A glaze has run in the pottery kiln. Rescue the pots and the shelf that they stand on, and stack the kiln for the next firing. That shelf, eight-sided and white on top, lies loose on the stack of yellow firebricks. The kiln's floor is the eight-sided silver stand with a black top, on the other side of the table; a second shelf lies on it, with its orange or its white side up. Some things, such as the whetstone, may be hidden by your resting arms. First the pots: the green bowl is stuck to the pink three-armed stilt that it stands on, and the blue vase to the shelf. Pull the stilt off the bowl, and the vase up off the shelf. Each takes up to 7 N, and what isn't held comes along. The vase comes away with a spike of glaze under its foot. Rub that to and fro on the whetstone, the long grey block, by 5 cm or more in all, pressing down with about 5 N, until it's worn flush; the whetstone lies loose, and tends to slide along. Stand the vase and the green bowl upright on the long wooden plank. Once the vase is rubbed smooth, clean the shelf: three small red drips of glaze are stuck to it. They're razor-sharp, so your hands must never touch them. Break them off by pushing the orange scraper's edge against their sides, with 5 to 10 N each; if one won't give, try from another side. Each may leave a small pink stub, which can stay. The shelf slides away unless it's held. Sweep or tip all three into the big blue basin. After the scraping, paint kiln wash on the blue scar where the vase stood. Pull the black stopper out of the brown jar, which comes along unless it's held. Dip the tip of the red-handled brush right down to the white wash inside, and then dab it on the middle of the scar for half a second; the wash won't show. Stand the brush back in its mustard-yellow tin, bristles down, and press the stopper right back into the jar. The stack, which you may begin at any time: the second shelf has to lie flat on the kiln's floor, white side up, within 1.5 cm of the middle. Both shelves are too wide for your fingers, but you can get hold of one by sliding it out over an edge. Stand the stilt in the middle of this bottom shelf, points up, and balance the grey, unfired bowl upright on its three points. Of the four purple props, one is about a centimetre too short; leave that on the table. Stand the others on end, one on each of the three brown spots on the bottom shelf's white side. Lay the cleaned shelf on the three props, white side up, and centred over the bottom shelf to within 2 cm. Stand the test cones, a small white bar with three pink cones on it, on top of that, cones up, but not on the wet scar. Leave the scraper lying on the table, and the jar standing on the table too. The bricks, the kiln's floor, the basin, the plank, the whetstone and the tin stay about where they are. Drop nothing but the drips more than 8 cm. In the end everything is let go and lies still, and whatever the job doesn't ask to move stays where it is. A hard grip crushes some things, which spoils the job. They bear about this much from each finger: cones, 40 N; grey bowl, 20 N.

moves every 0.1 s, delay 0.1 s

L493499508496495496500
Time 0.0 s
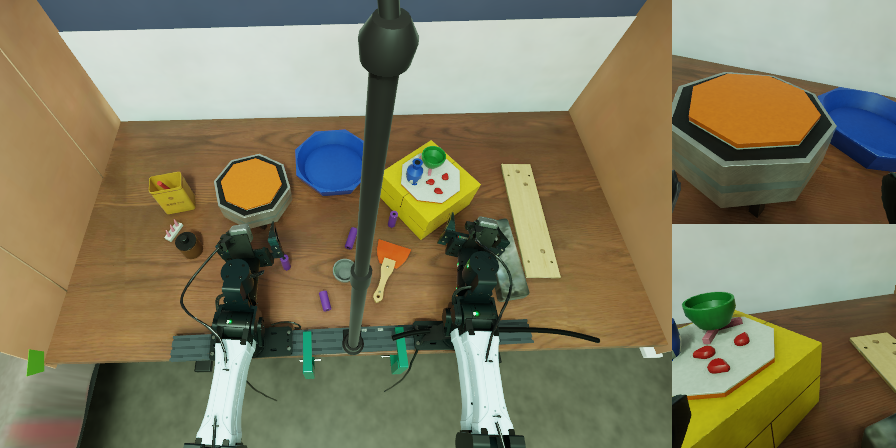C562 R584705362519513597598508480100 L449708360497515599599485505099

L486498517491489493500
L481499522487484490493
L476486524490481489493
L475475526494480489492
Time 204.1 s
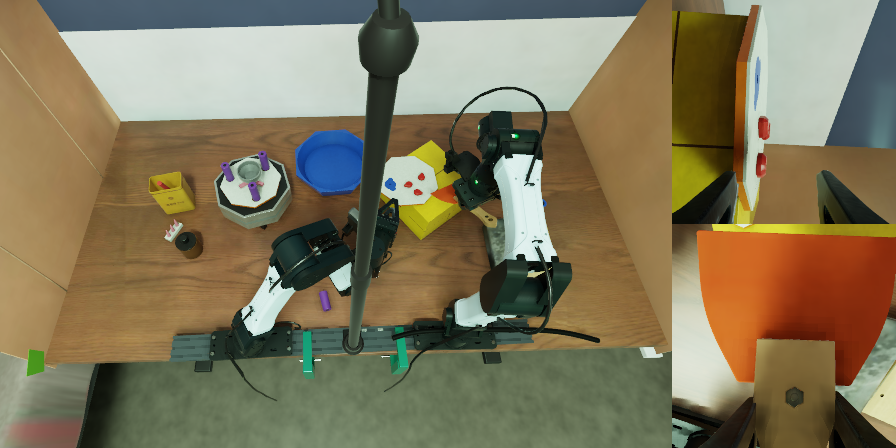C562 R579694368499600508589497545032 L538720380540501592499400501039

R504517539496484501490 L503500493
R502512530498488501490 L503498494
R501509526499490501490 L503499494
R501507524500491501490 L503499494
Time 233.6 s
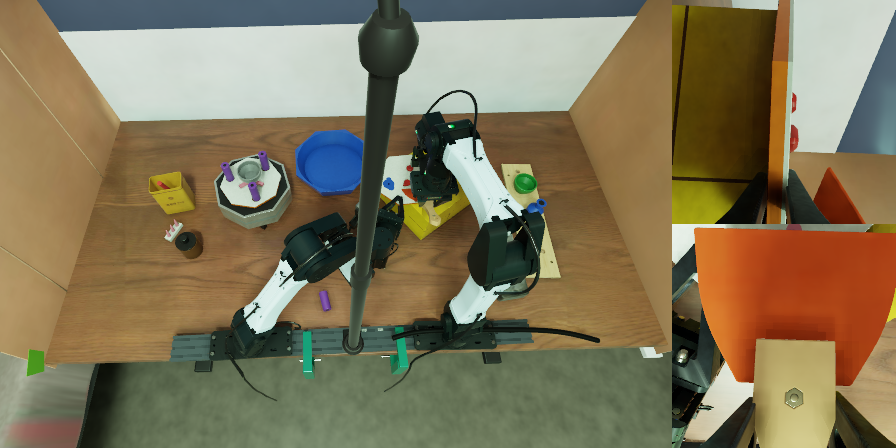C562 R557705373499600498600502505032 L543721388538500592499400501008

L501509494498503502493
L501509494498503502493
L501509494498503502493
L501509494498503502493
L501509494498503502493
R500506500501500500490 L501509494498503502493
R500512500502500500490 L501509494498503502493
R500511499 L501509494498503502493
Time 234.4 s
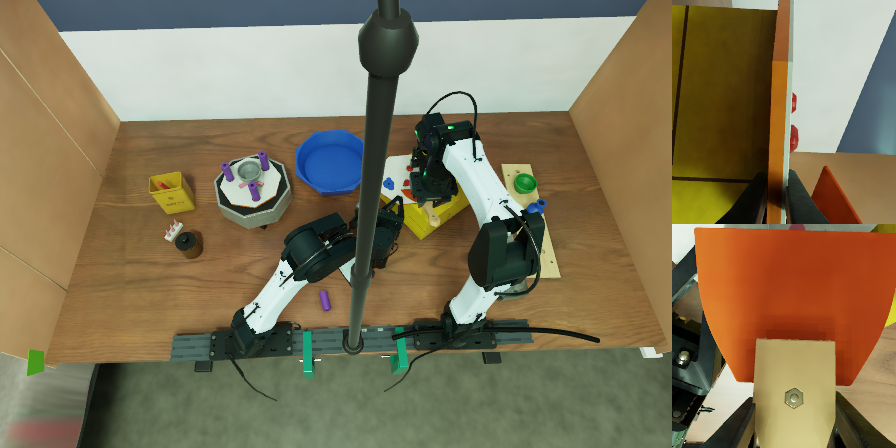C562 R557708373498600498600502505032 L543721388538500592499400501008

R500505498 L501509494498503502493
R500502500 L502509494498503502493
R501502500 L502509494498503502493
R501501501 L502509494498503502493
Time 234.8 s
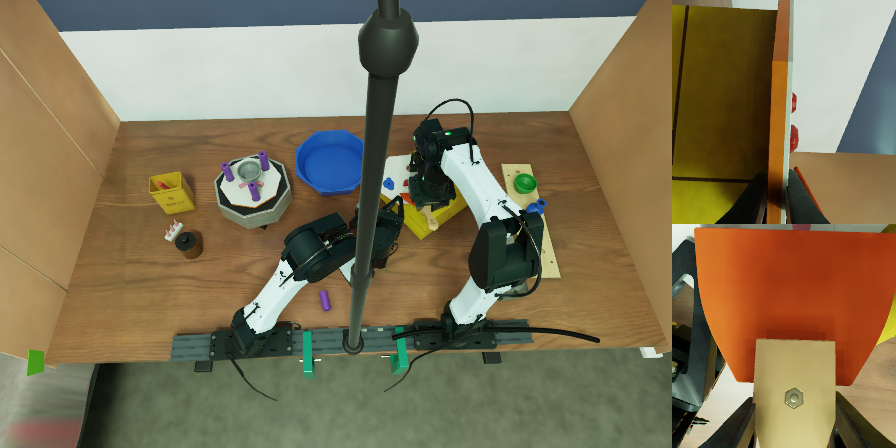C562 R557710373498600498600502506032 L543721388538500592499400501008

R501500501 L502509494498503502493
R501500502 L502509494498503502493
R501501502 L502509494498503502493
L502509494498503502493
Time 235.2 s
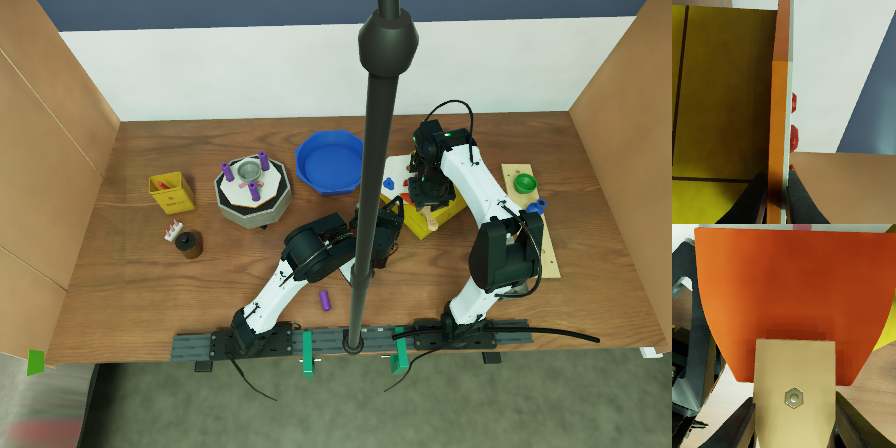C562 R557711373498600499600502506032 L543721388538500592499400501008

R501502501 L502509494498503502493
R501502504 L502509494498503502493
R501503506 L502509494498503502493
R501503509 L502509494498503502493
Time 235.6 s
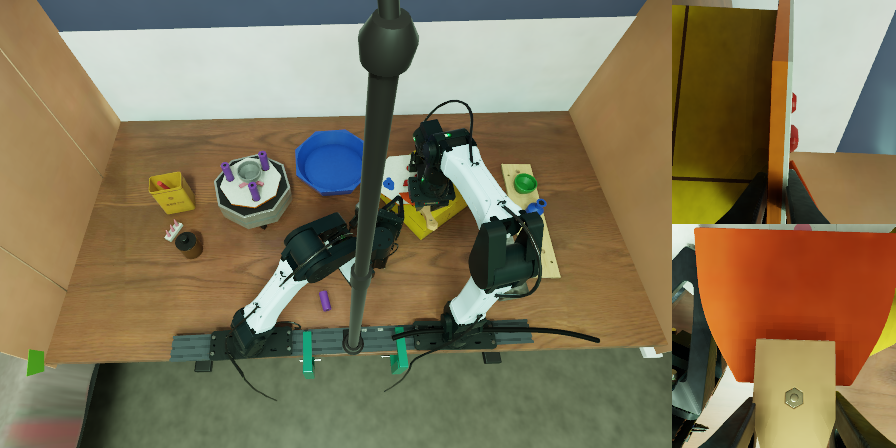C562 R557711374498600500600502506032 L543721388538500592499400501008

R501504511 L502509494498503502493
R501504513 L502509494498503502493
R500504515 L502509494498503502493
R501504516 L502509494498503502493
